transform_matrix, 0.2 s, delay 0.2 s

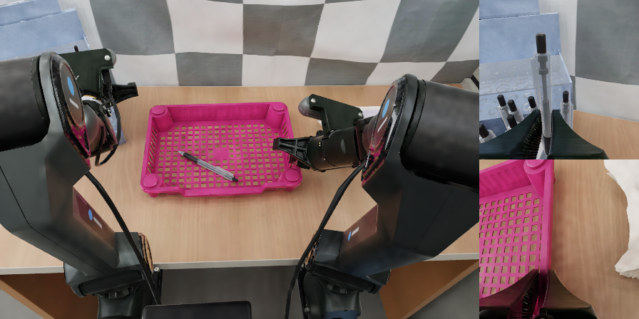R 239 -132 43, 50 34 -80, 4 -93 -37, 7. L 343 265 142, 90 32 -31, 32 -95 -6, 9. Camera -192 1 581, 62 -3 -78, -2 -100 2
right matrix: 0.866 0.036 0.499 0.239 -0.156 -0.928 0.338 -0.132 0.475 -0.370 -0.798 0.043; gripper: 0.007
left matrix: 0.310 0.319 0.896 0.343 0.040 -0.946 0.323 0.265 0.950 -0.065 -0.306 0.142; gripper: 0.009

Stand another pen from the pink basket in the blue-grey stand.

right matrix: 0.874 0.032 0.484 0.236 -0.156 -0.926 0.344 -0.131 0.459 -0.376 -0.805 0.041; gripper: 0.001
left matrix: 0.310 0.319 0.896 0.339 0.057 -0.947 0.318 0.264 0.949 -0.047 -0.312 0.122; gripper: 0.003
